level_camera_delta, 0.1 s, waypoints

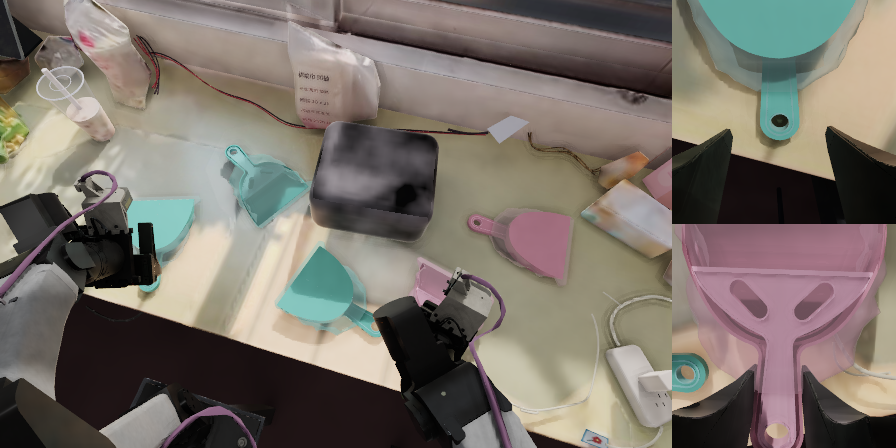R 156 647 90, 34 77 53, 86 -2 -52, 32. L -360 640 214, -3 87 50, 100 1 5, 70. Camera 702, 0 90 43, 100 0 0

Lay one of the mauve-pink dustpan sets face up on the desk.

R500514499499500501468 L502543493497500497499
